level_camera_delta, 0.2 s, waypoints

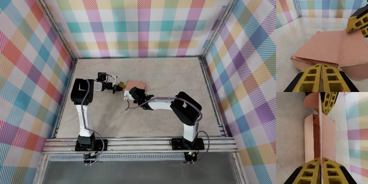R -20 883 513, -20 62 76, 16 -75 65, 1. L -115 912 579, 97 24 11, 11 0 -99, 0. Camera 963, -1 86 50, 100 1 0

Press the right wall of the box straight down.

R499494502494498502499 L500501498499500500500
